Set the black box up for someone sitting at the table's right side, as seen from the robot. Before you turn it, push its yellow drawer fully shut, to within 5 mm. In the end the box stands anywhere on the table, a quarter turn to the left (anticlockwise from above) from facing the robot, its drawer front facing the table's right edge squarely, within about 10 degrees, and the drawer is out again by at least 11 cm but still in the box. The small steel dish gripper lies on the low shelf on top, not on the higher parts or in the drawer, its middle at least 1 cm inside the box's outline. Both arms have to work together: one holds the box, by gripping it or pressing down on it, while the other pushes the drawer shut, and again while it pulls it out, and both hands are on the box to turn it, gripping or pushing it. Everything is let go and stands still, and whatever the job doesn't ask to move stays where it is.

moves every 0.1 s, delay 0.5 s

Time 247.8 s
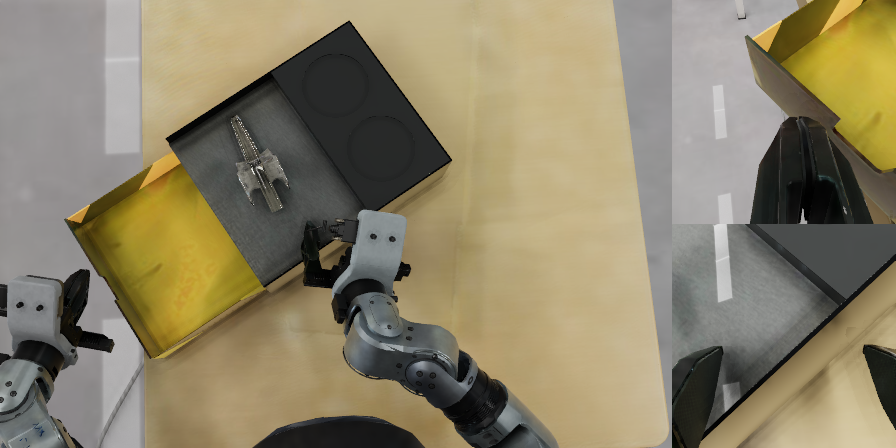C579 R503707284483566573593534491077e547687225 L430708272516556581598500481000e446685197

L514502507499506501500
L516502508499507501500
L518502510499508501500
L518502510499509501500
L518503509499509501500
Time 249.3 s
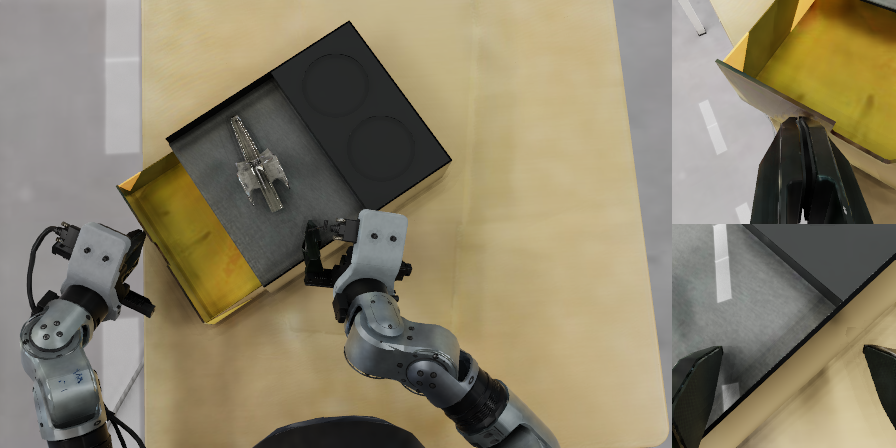C579 R503707284483566573594534491077e547687225 L445709283531560573589508456000e444684207

L516501508499507502500
L515502507499507501500
L514502506499506500500
L512502505499506500500
L511501505500505501500
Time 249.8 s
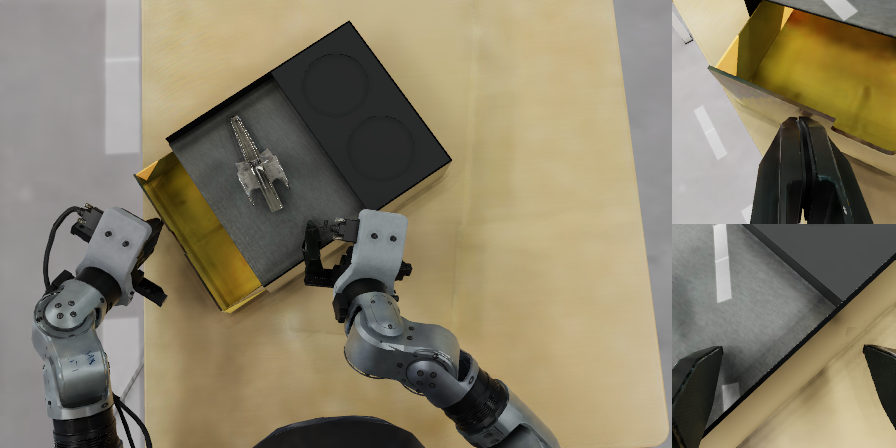C579 R503707284483566573594534491077e547687225 L451709287536562569584510447000e444683211

L511500505500505501500
L511500505500504500500
L510500505500504500500
L510500504500503500500
L510500504500503500500
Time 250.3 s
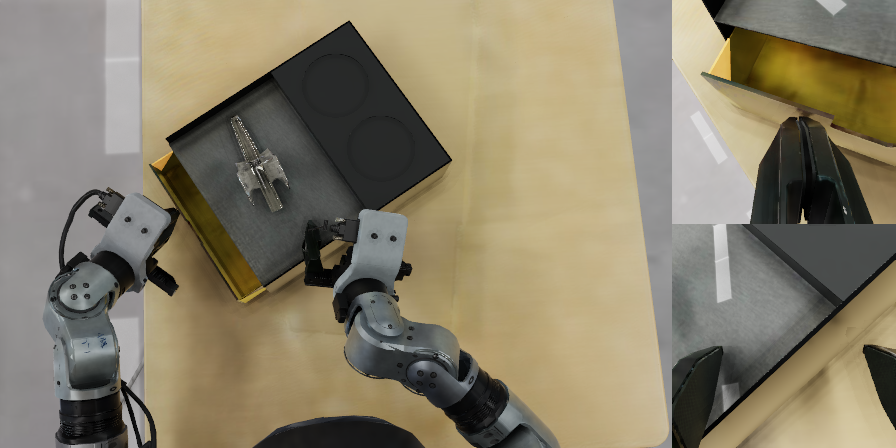C579 R503707284483566573594534491077e547687225 L455709290540564566580511441000e444683215

L510500504500503500500
L509500504500503499500
L509500504500503499500
L509500503500503499500
L510500503500503500500
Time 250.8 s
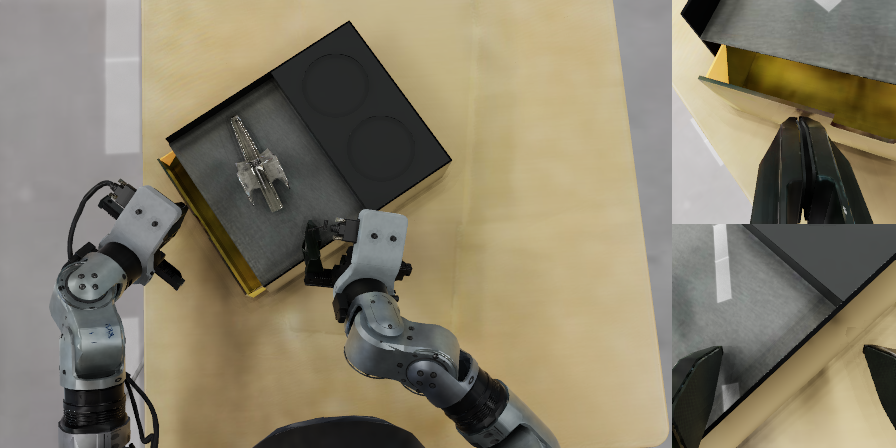C579 R503707284483566573594534491077e547687225 L457709291541564564578512438000e444682217

L510500503500503499500
L510500504500503499500
L509500504500503499500
L509499504500503500500
L509499504500503500500
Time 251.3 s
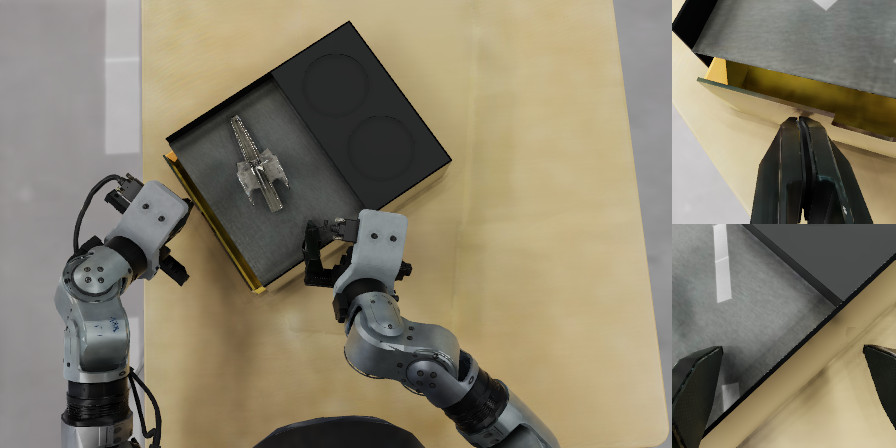C579 R503707284483566573594534491077e547687225 L458709292542565564576513437000e444682218

L509499503500503499500
L507500502
L506500501
L506499502
L506498502
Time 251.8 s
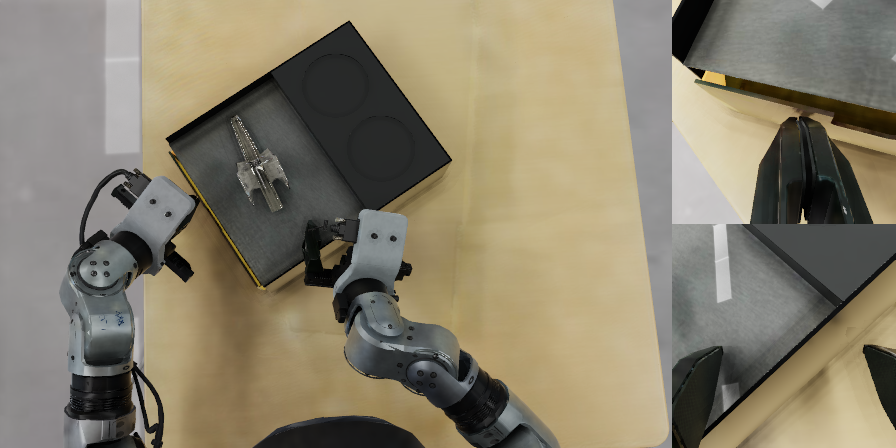C579 R503707284483566573594534491077e547687225 L460709293543565562575513435000e444682220

L506499502
L505499501
L504499501
L504499500
L503499500
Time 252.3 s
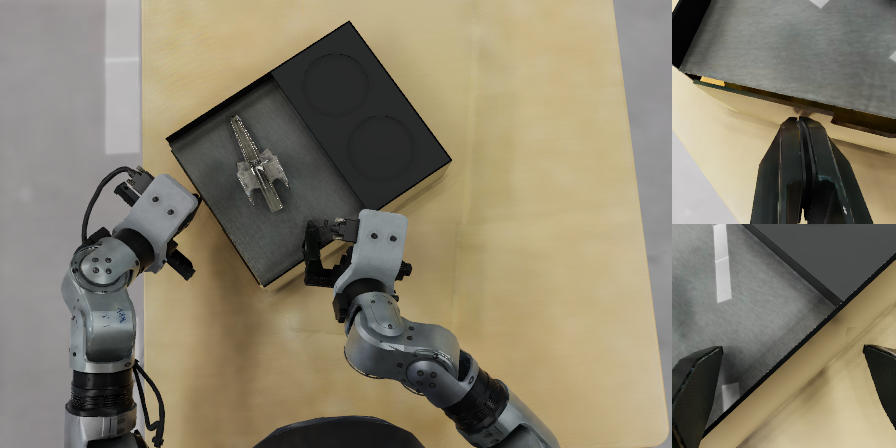C579 R503707284484566573594534491077e547687225 L461709294544566562574513434000e445682220

L502499500
L502499500
hold
hold
hold
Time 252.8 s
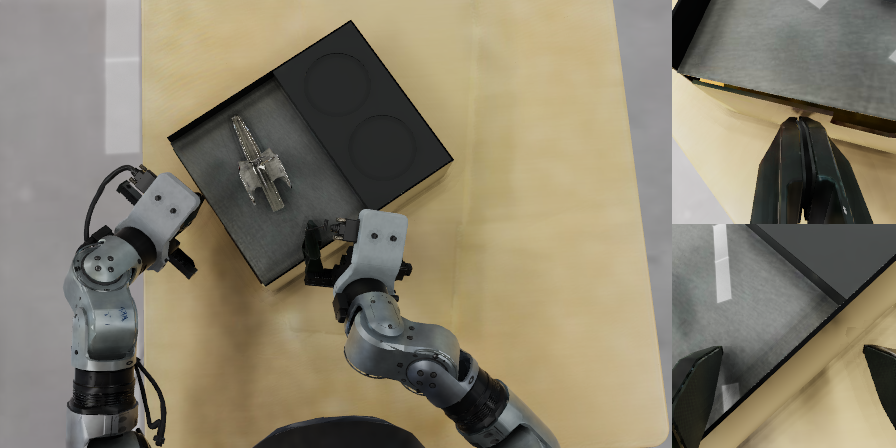C579 R503707285484566573594534490077e547687225 L461710294544566561574512434000e445682221

hold
R500501500 L499499500506503505500
L497499500511506511500
R500502500 L496498500515508515500
R500502500 L494498500516508517500
R500503499 L493498500516508517500
R500503499 L492498500516507517500
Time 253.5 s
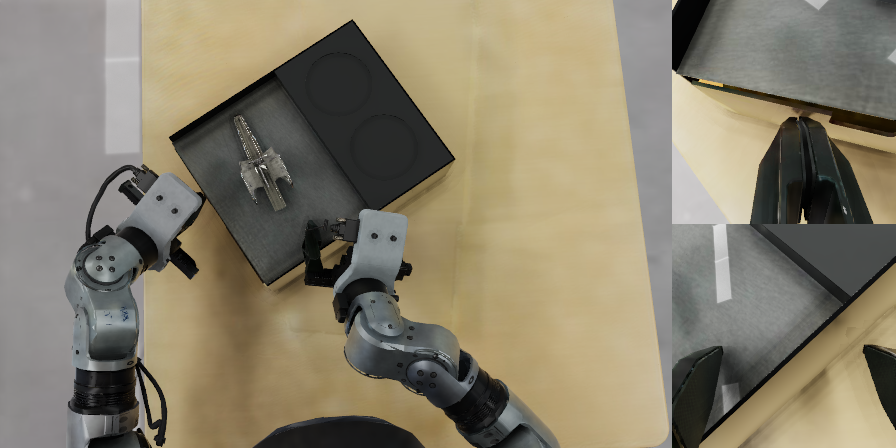C579 R503707285484566573594534490077e547687225 L462709294544565562573513433000e445682220

R500504499 L491499500516507517500
R500504499 L490501499515507517500
R500505498 L490501499515507517524
R501505498 L490502498515507517524
R501505498 L491502498515507517517
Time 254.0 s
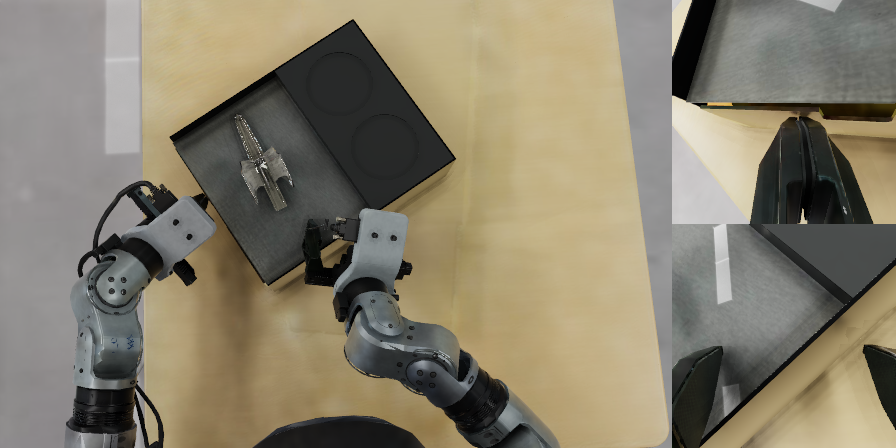C579 R503707285484565574593534490077e547687225 L462708293542559569559540430000e444683215

R501506498 L491502498515507517500
R501506497 L492502497515507517500
R501506497 L491502496515507517500
R501507497 L492502496515507517500
R501507497 L493502496515507517500
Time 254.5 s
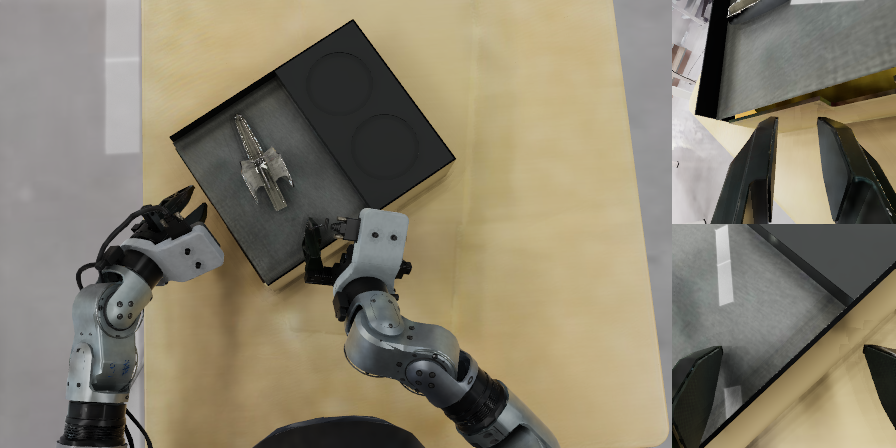C579 R503707285483565574593535490077e547687224 L461707293539549577539567437023e442682211

R502508497 L495502495514507516500
R502507498 L495502495514507517500
R502507498 L495503496509504511500
R503507498498500498500 L494504497504501506500
R502506497 L493504498500498503500
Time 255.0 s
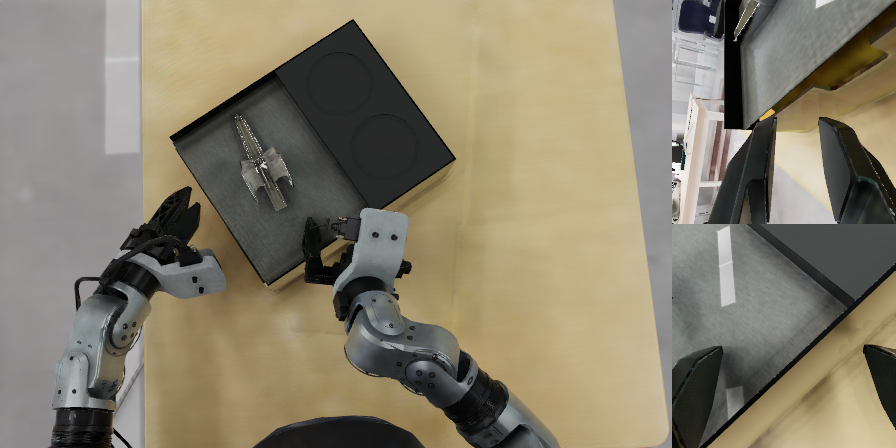C579 R503707286482564575593536491077e547687224 L460706293540537584512589455023e439680209

R502506497 L493504498
R503506497498500498500 L493504498
R503506497498500498500 L494502499
R503506497498500497500 L495501500
R503506497498500497500 L496500500
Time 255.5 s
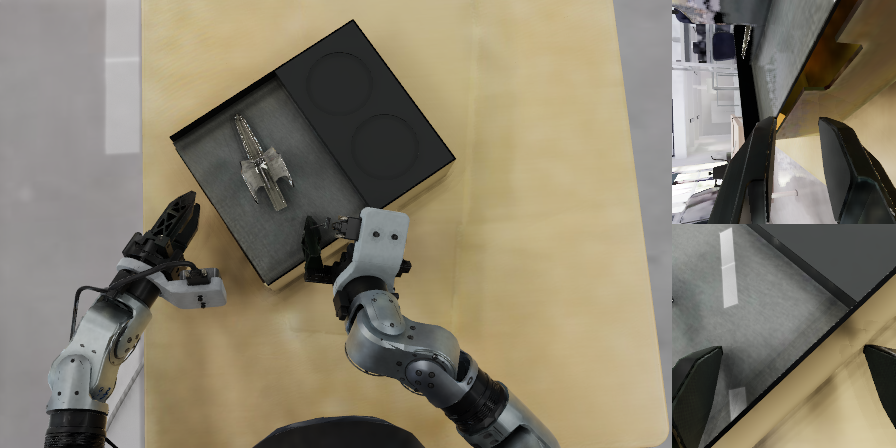C579 R503707286482564575592537491078e547687224 L460706292542531585497594467023e438679209

R503507497498500497500 L497500500
R503506497498500498500
R503506497498500498500
R503506497498500498500
R503507497498500497500
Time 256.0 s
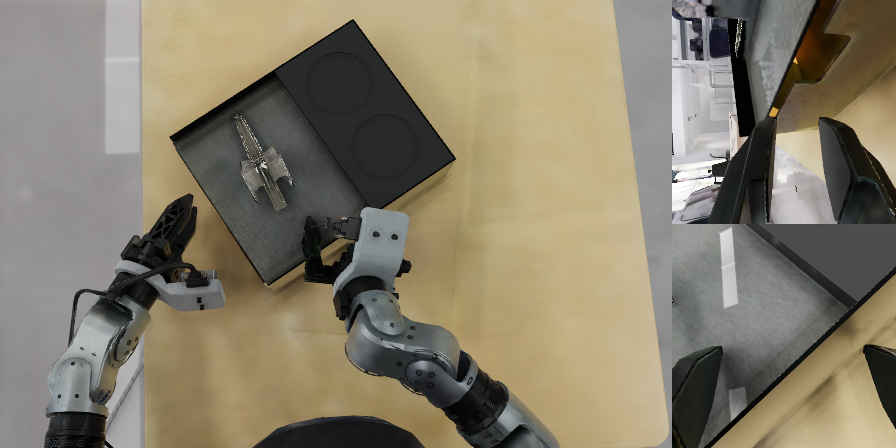C579 R503707286482564575592537491078e547687224 L459707292540532586496594466023e438679208

R503507497498500497500 L503500502
R503506497498500498500 L505500503
R503506497 L507500504
R503506497498500498500 L508501504
R503507497498500497500 L508502503
R502507497498500498500 L508502503
R503507497498500498500 L507503503
R503506497 L508502503
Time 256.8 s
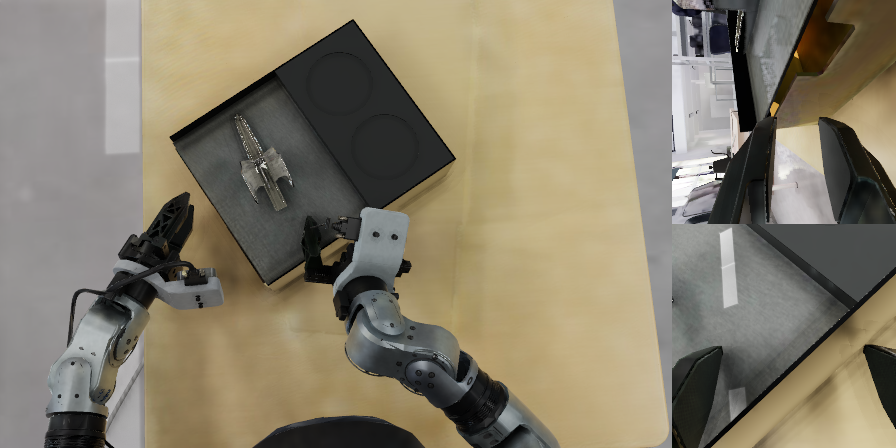C579 R503707286482564575592537491078e547687224 L458707292539532586496594467023e439679209

R503506497498500498500 L506502502
R503506497498500497500 L505504500
R503507497498500497500 L505505500
R503507497498500497500 L504506500
R503506497498500497500 L504506500
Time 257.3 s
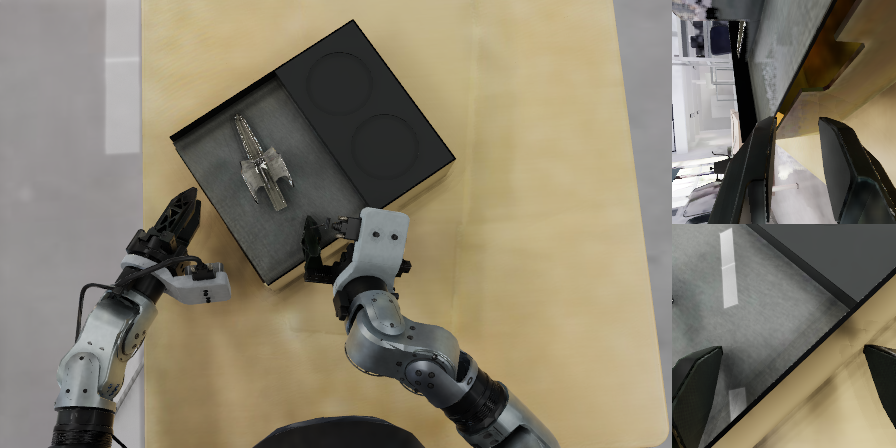C579 R503707286482563575592537491078e547687224 L461707294539532586496594467023e440680210

R503506497498500498500 L504506499
R503506497498500498500 L505506499
R503506497498500498500 L505504499
R503507497498500498500 L505503500
R503507497498500498500 L505501500
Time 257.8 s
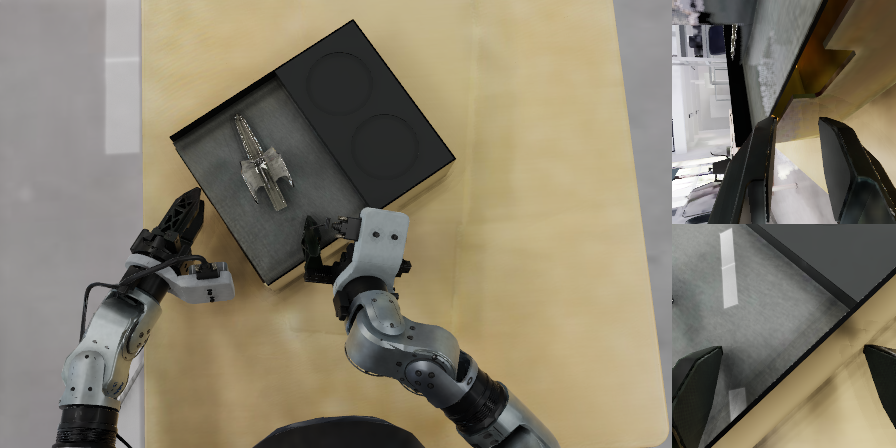C579 R503707286482563575592537491078e547687224 L461708294538533586496594467023e440681210

R503507497498500497500 L505501500
R503507497498500497500 L505500500
R503506497498500497500 L505501500
R503506497498500498500 L504500500
R503506497498500498500 L504500500
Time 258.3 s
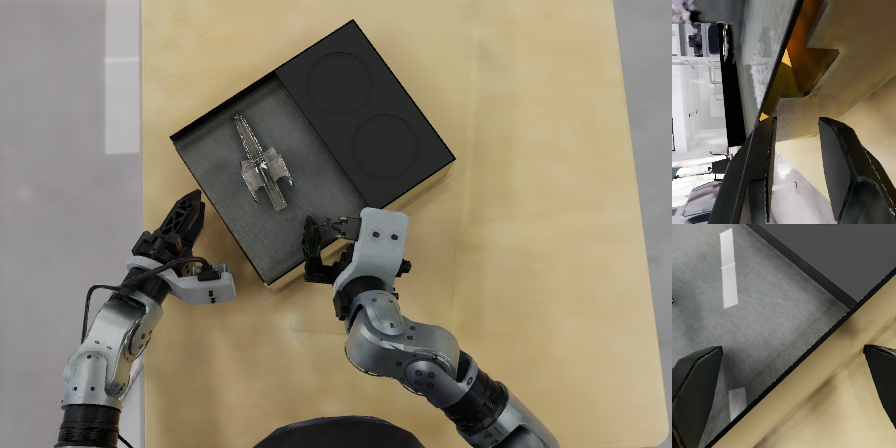C579 R503707286482563575592537491078e547687224 L461710294538533586496594467023e440681210

R503507497498500498500 L503500500
R503507497498500497500 L503500500
R503507497498500497500 L503500500
R503507497498500497500 L503500499
R502506497498500498500 L502500499
R502506497498500498500 L500496498
R502506497498500498500 L498493498
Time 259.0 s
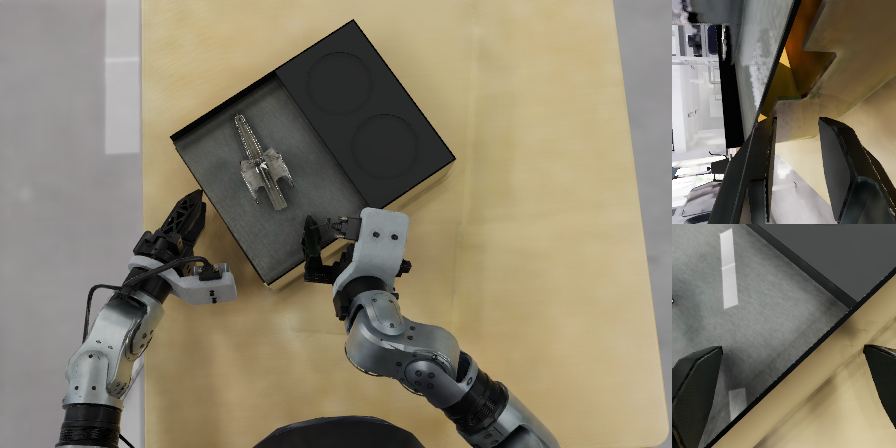C579 R503707286482563575592537491078e547687224 L461710294538533586496594466023e440681210

R502506497497500498500 L499493499
R502506497497500498500 L499493503
R502507496497499497500 L499495504
R502507496498499497500 L499495504
R502507495498499498500 L499495503
R502506496498500498500 L498496503
R502507496497500498500 L498495503
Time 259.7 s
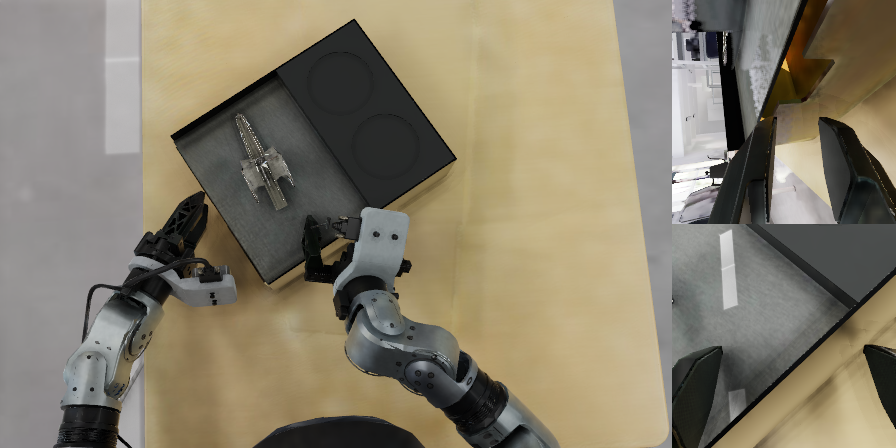C579 R503707286482563576592537491078e547687224 L462709293540534585495594465023e440681210

R502507496497500498500 L498496503
R502507496497500498500 L498496502
R502507496497499497500 L498497502
R502507496497499497500 L498498502
R502507495497499498500 L497499501
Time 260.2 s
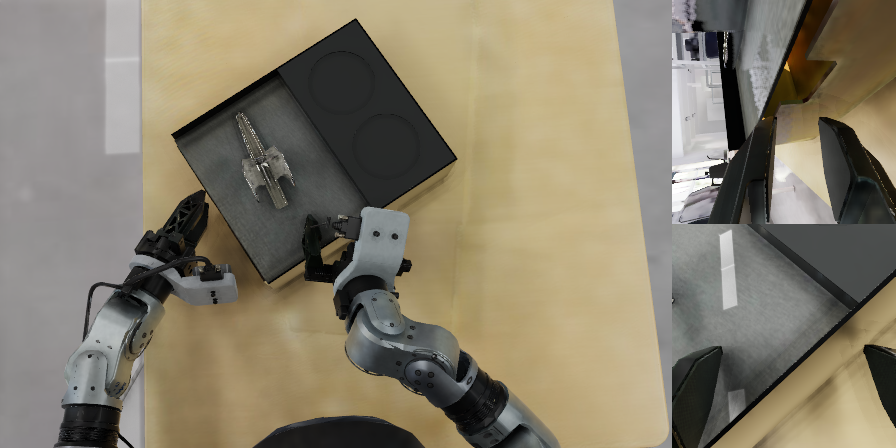C579 R503707286482563576593537491078e547687224 L462709294540534585495594465023e440681210

R501507495497500498500 L497501500
R501507495497499498500 L497502500
R502507495497500498500 L497502499
R502507495497500498500 L498502499
R502507495497500498500 L498502499
R502507495497500498500 L498502499
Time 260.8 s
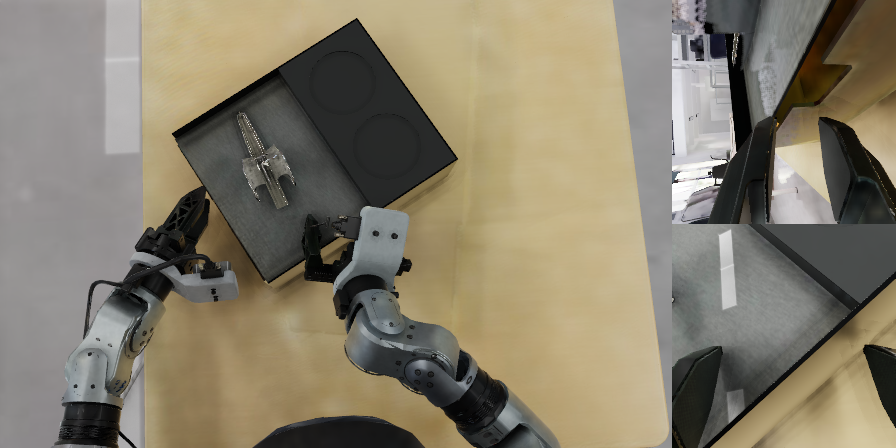C579 R503707286483563576593536491078e547687224 L463708294540532586496594467023e440681211

R502507495497500498500 L499502499
R503507496497500498500
R503507496497500498500
R502507495497500498500 L501502500
R501507495497499498500 L502502501
R502507495497499498500 L502504501
R502507495497499498500 L502505501
R501507495497499498500 L503505501
R501507495497499498500 L504504501
R501507495497499498500 L504502500
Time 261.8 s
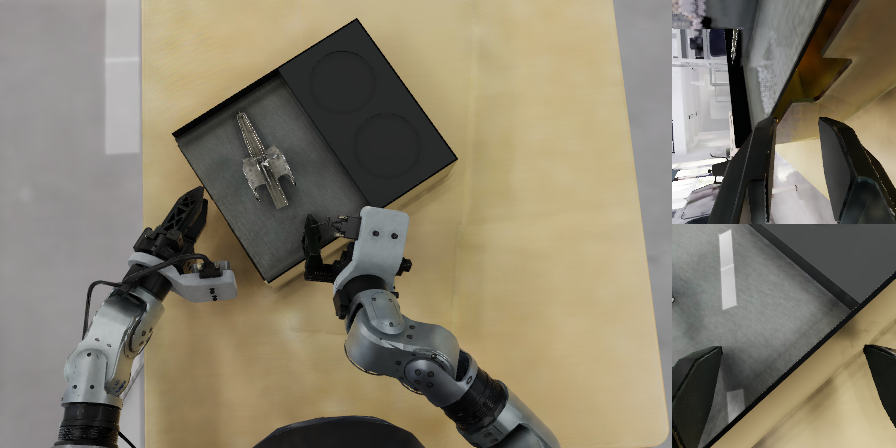C579 R503707286483563576593536491078e547687224 L462708294539532586496594467023e440681210

R501507495497500498500 L504500500
R501507495497500498500 L504499500
R502507495497500498500 L504500500
R502507495497500498500 L504500500
R503507496497500498500 L503500500
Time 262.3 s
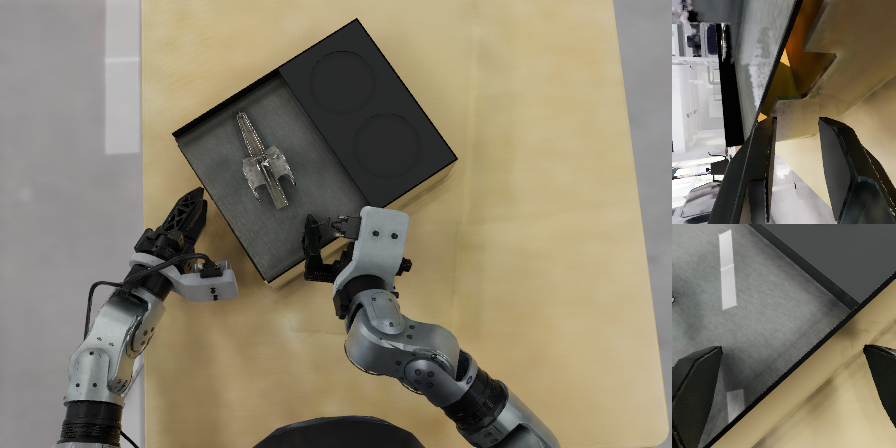C579 R503707286483563576593536491078e547687224 L461710294538533586496594466023e441681211

R503507496497500498500 L503500500
R502507495497500498500 L503500500
R501507495497499498500 L503500500
R502507495497499498500 L502500500
R502507495497499498500 L501499499499498499505
R501507495497500498500 L499498499498495499505
R501508495497499498500 L498497499497493499500
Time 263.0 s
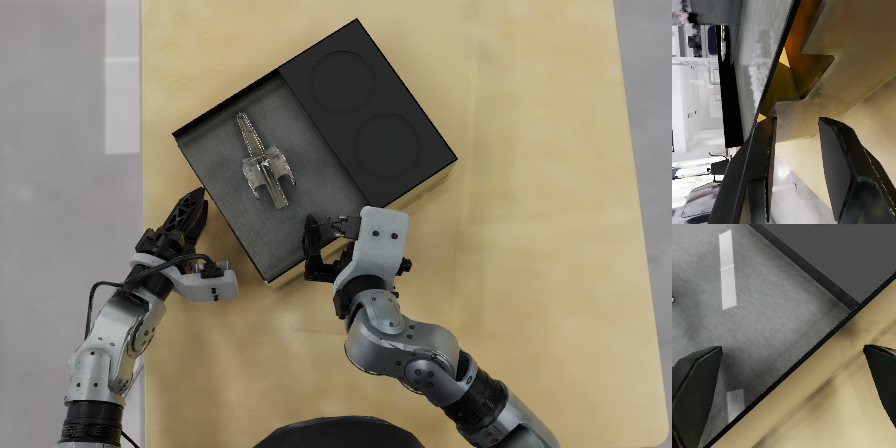C579 R503707286483563576593536491078e547687224 L462710294539533586496594466023e441681211

R502508495497500498500 L496495499496491499500
R502508495497500498500 L495494499495488499500
R502508495497500498500 L493494500495486499500
R502508495497500498500 L491494500495485500500
R503508496497500498500 L490495500495484501500
R503509496497500498500 L489496499494485501500
R502509495497500498500 L490497500494485501500
